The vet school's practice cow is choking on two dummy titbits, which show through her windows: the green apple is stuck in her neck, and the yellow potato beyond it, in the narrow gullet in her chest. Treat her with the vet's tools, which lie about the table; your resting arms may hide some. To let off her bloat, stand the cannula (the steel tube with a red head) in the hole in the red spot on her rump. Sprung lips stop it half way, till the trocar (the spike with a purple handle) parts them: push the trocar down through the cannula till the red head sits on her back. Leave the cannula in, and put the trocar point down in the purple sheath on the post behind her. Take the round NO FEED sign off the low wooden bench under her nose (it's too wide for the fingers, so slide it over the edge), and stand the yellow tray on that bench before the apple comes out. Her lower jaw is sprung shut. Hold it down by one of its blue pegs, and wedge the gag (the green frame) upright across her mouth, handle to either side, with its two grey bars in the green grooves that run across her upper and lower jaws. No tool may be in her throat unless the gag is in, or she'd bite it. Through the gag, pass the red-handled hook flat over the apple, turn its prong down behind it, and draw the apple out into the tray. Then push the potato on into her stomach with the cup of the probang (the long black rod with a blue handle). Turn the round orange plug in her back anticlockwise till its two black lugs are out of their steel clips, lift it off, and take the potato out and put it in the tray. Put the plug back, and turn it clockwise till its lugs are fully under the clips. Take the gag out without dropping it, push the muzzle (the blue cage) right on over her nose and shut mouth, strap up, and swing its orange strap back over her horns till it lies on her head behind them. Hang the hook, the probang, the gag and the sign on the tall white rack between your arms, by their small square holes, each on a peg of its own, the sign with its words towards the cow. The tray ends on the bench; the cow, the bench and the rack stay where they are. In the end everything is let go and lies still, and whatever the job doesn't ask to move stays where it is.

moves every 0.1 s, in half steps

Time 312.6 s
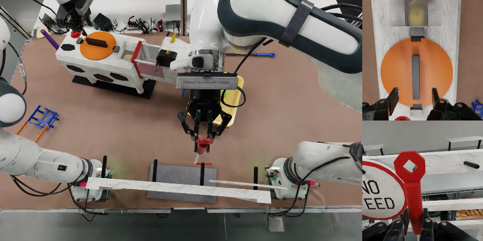C569 R513614270494542409400503507020e617594276 L395656415500600500475500403051e377596297

R496534500506504498490
R496534500506504498490
R496534500506504498490
R496534500506504498490
R496534500506504498490
R496534500506504498490
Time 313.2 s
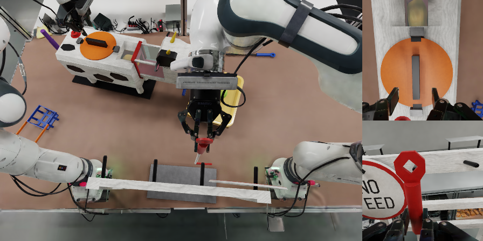C569 R513614270494542409400503508020e617594276 L395656415500600500475500403051e377596297

R496530498506504500490
R496524498506504500490
R496516496506502500490
R498510496
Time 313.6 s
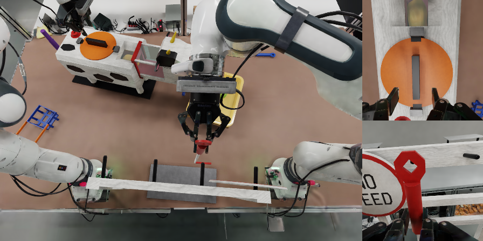C569 R513617270493543410400503509020e616594273 L395656415500600500475500403051e377596297

R498504498
hold
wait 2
R500500490
R500500480500500502490
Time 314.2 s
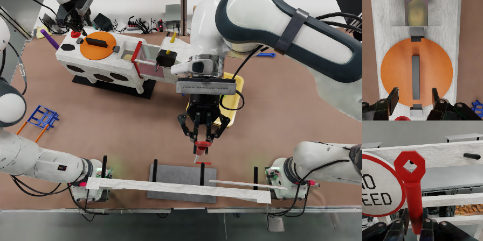C569 R513617269493543410400503509020e616594272 L395656415500600500475500403051e377596297

R500502474
R498508470
R498512474
R498512474
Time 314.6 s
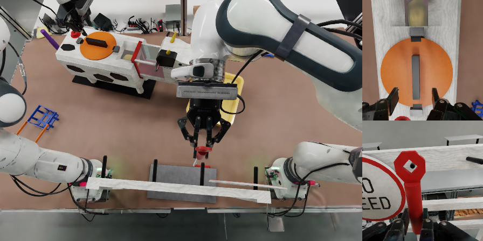C569 R512617267493543410400502509020e615594268 L395656415500600500475500403051e377596297

R498510476
R500508480
R500508480
R502508478
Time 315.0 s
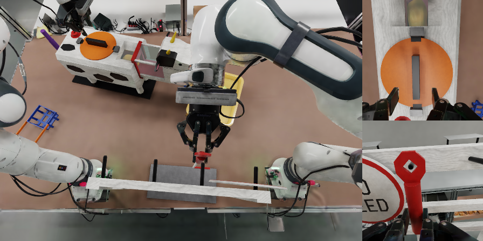C569 R512618264492544410400502509020e615595264 L395656415500600500475500403051e377596297

R502508478
R502508484
R502506488
R502506492
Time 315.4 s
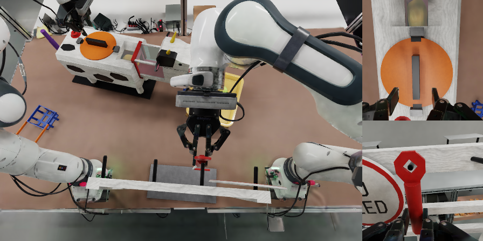C569 R512618262492544411400502509020e614595263 L395656415500600500475500403051e377596297

R502504494
R502502494
R502502494
R502502492
R502502492
R502502492
R502502494
R502502494
R502502494
R502502494
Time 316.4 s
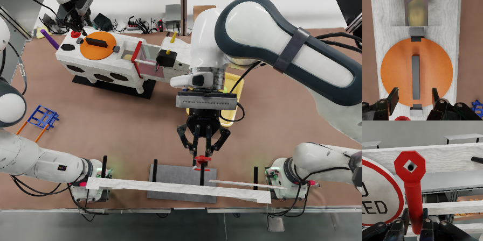C569 R512618262492544411400502509020e615595262 L395656415500600500475500403051e377596297

R502502496
R500502496
R500504496
R500504496
R500504496
R500502496
R500502496
R500502496
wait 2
R500502498
R500504498
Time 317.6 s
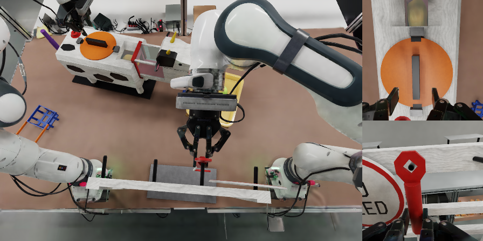C569 R512619261493544410400502509020e615595262 L395656415500600500475500403051e377596297

hold
hold
hold
hold
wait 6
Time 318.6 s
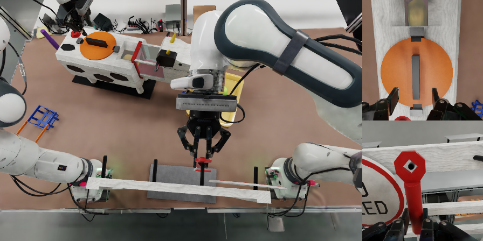C569 R512619261493544410400502509020e615595262 L395656415500600500475500403051e377596297

R496500496
R496502492
R496504486
R496504482
R498506486
R498506484
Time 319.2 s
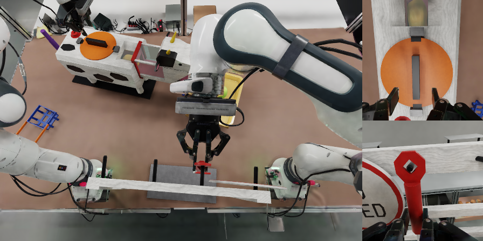C569 R512620259493544410400502509020e615595260 L395656415500600500475500403051e377596297

R498506484
R498506482
R498506486
R498506484
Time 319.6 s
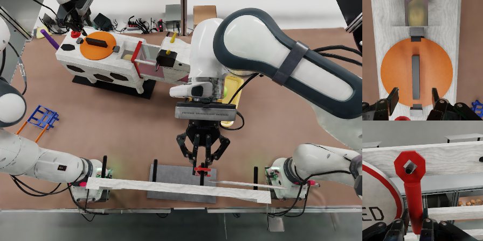C569 R512620257493544410400502509020e615595258 L395656415500600500475500403051e377596297

R496506484
R496506482
R498506486
R498504490
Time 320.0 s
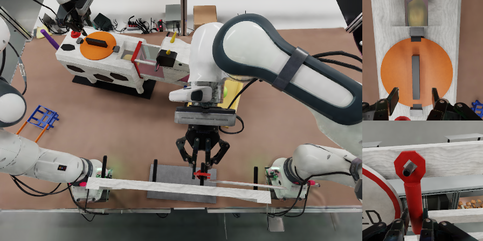C569 R512621254493544410400502509020e615596256 L395656415500600500475500403051e377596297

R498502496
hold
hold
hold
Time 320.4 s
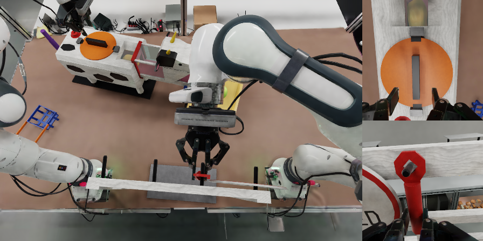C569 R511621254493544411400502509020e615596255 L395656415500600500475500403051e377596297

R500500500500500500514
R500500500500500500511
R500500498500500500511
R500500498500500500507
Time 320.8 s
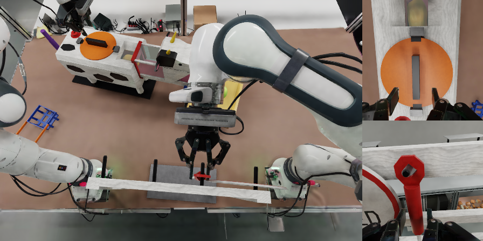C569 R511621254493544410400502509032e615596255 L395656415500600500475500403051e377596297

hold
hold
hold
hold
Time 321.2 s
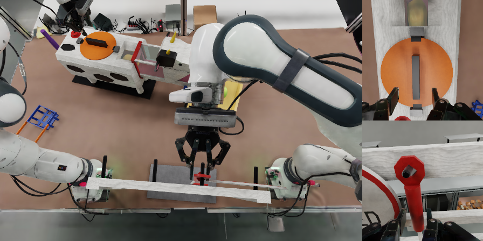C569 R511621254493544410400502509031e615596255 L395656415500600500475500403051e377596297

hold
hold
hold
R502502532
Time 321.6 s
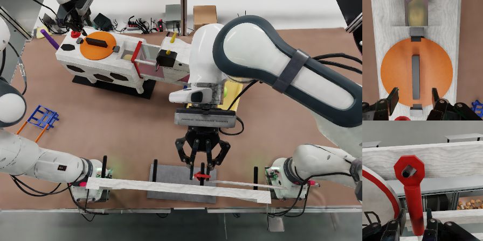C569 R511621254492544411400502509031e615596256 L395656415500600500475500403051e377596297

R506502560
R512504588498502498500
R522506608496500494500
R524502600494498494500
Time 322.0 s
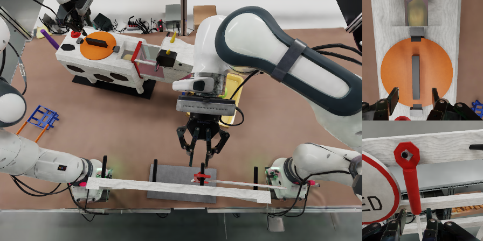C569 R511623262489545412401503514031e615596258 L395656415500600500475500403051e377596297

R532502596488500488500
R538504594486502484500
R540508592486506480500
R544516590482510474500
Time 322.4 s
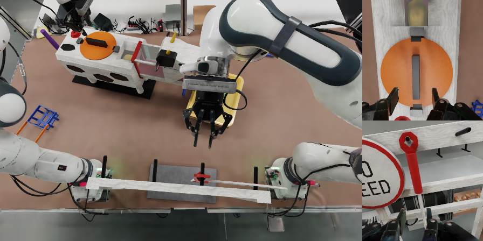C569 R515625275487541410402509519031e616594267 L395656415500600500475500403051e377596297

R548524588480514470500
R548526576480512472500
R552530576480514470500
R556532576480514468500
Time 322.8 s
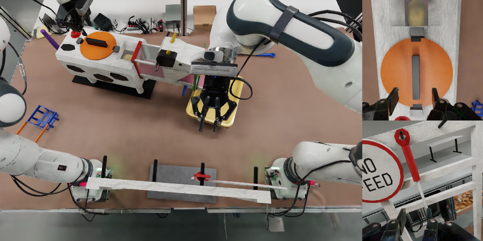C569 R520629288480534408407524529031e618594274 L395656415500600500475500403051e377596297

R554530568482512470500
R556530570480512470500
R558530574478512468500
R554528566480510470500
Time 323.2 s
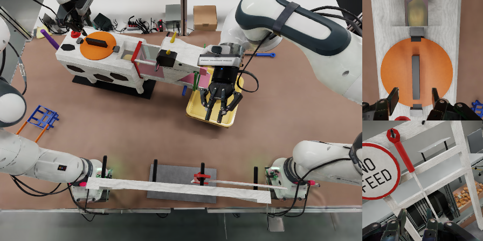C569 R525634297474530408414537536031e620593277 L395656415500600500475500403051e377596297

R556528570478512470500
R558530572478514470500
R552528564480512472500
R554530568480514472500
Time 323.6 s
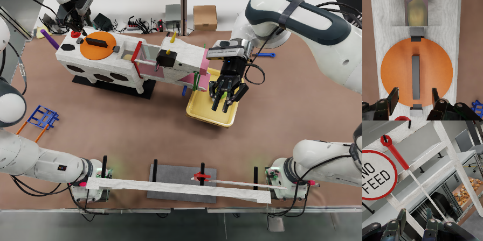C569 R531638307467525409425551542031e622593281 L395656415500600500475500403051e377596297

R554534570480514470500
R548532562482512472500
R550536568480514472500
R552538570478516470500
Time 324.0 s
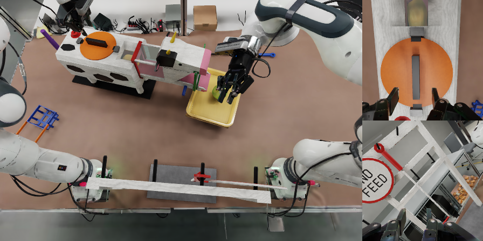C569 R537641317459522411437563545031e625594285 L395656415500600500475500403051e377596297

R546536562480514472500
R550538566480514472500
R552542568478516470500
R546538558480512474500
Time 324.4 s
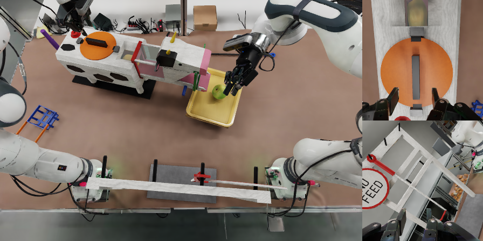C569 R543646328449520416453575546031e628594289 L395656415500600500475500403051e377596297

R550540562480514472500
R552544566478516470500
R546540556480512474500
R550542560480514474500
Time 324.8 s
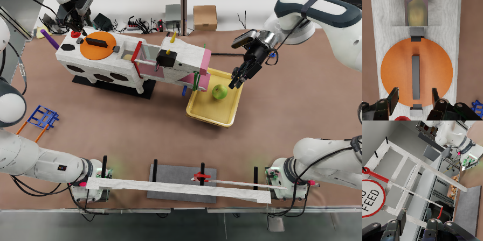C569 R549650336442519421467583545031e631594291 L395656415500600500475500403051e377596297

R552546562478516472500
R546544554480512474500
R550546556478514474500
R552548560476514472500
